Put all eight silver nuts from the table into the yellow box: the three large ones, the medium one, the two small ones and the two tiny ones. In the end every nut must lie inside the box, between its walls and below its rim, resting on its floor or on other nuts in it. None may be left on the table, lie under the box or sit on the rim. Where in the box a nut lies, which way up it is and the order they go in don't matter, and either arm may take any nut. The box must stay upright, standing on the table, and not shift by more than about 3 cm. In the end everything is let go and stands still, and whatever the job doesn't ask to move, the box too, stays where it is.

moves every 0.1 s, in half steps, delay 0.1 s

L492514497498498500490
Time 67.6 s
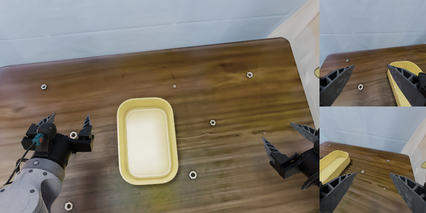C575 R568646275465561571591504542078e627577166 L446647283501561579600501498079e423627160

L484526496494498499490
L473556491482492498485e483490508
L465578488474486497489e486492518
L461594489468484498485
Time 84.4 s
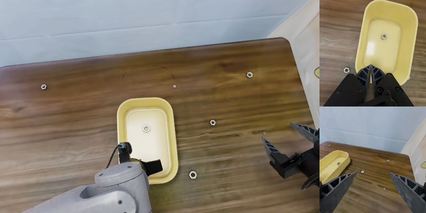C575 R568646275465561571591504542078e627577166 L482672254495598521596499527000e414606207

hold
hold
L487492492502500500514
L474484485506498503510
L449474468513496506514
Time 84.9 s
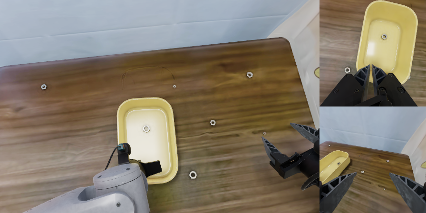C575 R568646275465561571591504542078e627577166 L481671253495597522596499527007e413605205

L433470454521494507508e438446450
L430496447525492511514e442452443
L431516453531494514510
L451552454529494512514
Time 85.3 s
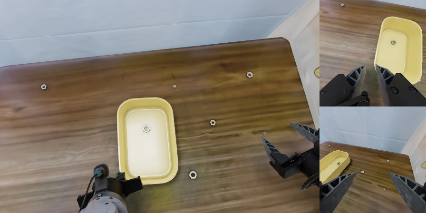C575 R568646275465561571591504542078e627577166 L467668246486589543595500532026e403599195

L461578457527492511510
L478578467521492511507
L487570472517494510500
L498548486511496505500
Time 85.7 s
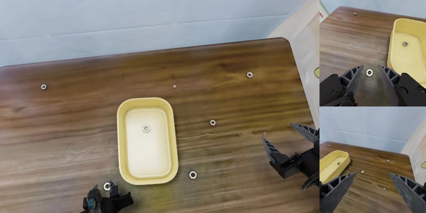C575 R568646275465561571591504542078e627577166 L461681242477577560593499537037e403604188

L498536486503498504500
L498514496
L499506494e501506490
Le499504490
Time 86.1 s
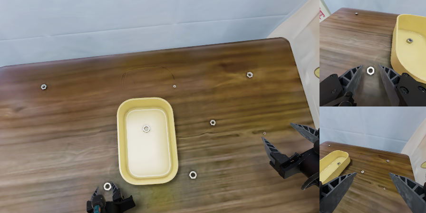C575 R568646275465561571591504542078e627577166 L461685241475575561593501537038e405607188

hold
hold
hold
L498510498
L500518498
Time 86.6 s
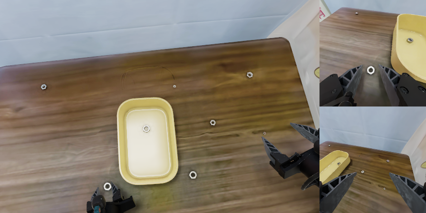C575 R568646275465561571591504542078e627577166 L461686240475575561593500538038e405608187

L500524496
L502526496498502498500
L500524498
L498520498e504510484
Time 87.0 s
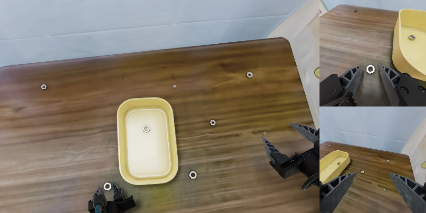C575 R568646275465561571591504542078e627577166 L461690240476575561593500537038e406609186

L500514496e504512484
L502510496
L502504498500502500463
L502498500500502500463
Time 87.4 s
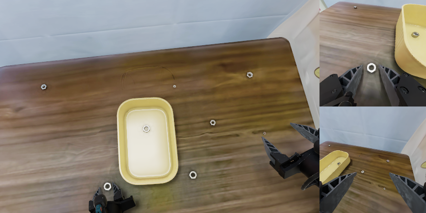C575 R568646275465561571591504542078e627577166 L461692240476576561593500537030e406610184

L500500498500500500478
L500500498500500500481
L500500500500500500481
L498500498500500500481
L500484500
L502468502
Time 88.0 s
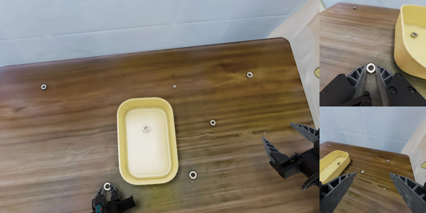C575 R568646275465561571591504542078e627577166 L461691240476576561593500536020e406609184

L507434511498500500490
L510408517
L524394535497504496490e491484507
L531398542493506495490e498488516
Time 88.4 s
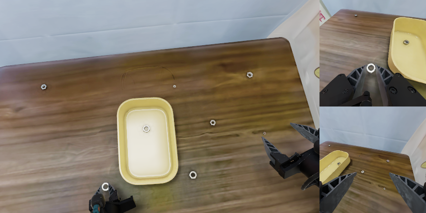C575 R568646275465561571591504542078e627577166 L463678241476578559594502535020e404606187

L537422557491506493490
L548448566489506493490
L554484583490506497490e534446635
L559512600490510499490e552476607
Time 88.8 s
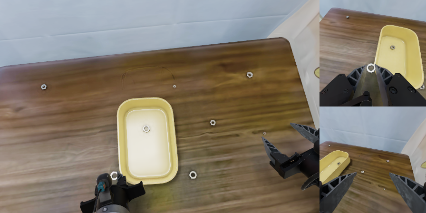C575 R568646275465561571591504542078e627577166 L471667250483585550595500531020e406602198

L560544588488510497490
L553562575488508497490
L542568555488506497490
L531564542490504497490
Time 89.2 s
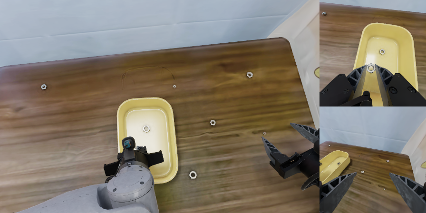C575 R568646275465561571591504542078e627577166 L483678268489590542597501524020e417602214

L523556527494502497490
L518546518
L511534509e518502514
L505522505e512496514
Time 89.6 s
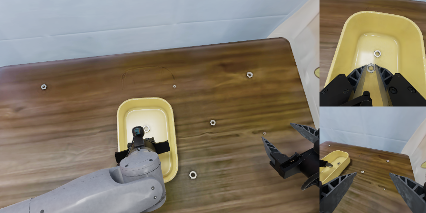C575 R568646275465561571591504542078e627577166 L487688272491591540597500523020e423605217

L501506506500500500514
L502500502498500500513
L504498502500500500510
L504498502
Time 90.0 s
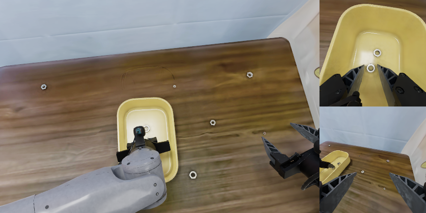C575 R568646275465561571591504542078e627577166 L487689272490591539597500523031e424604218

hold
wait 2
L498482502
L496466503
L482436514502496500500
